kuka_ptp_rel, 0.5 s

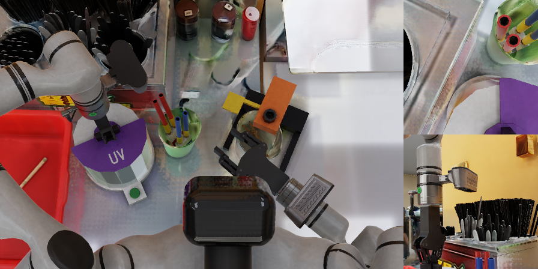R joints -27 104 -130 -100 -33 -36 39, 268 -18 210, 66 75 -1, 75 -66 -3, 45. L joints -61 -56 137 98 84 80 -173, 305 231 179, 0 1 -100, -91 -41 0, 12. Camera -62 38 1220, 33 0 -95, -1 -100 0

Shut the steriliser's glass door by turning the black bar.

R: GRIP(45.9)
L: PTP_REL {A1 0.07, A2 0.03, A3 -0.04, A4 -0.01, A5 -0.02, A6 0.01, A7 -0.02}
L: GRIP(30.3)
